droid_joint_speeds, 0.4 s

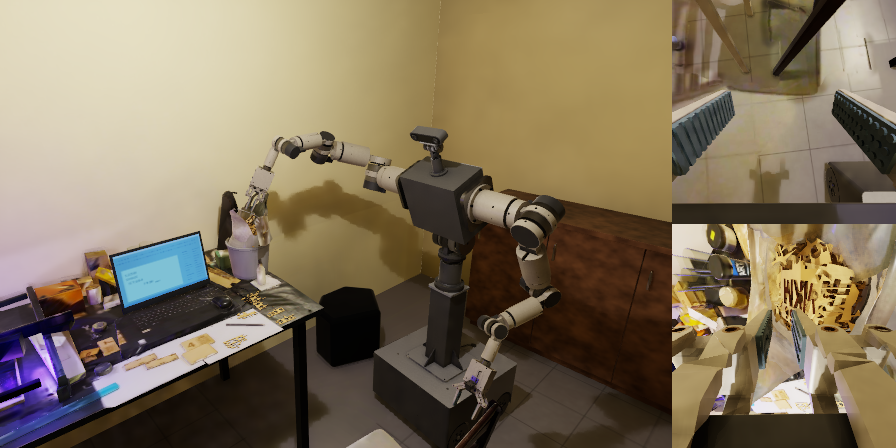R joints 39 71 149 34 103 -69 -47, 734 -548 321, 38 -21 -90, -79 44 -44, 16. L joints -82 -89 109 -100 26 42 -29, 437 435 -238, 52 1 -85, -1 -100 -2, 75. Base. Camera 1526 1153 911, -56 -75 -34, -80 60 0

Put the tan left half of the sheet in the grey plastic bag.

[0.62, -0.05, -0.44, 0.74, 0.07, 0.11, 0.51, 0.08, 0.00, 0.00, 0.00, 0.00, 0.00, 0.00, 0.00, 0.01, 0.000, 0.000, 0.000]
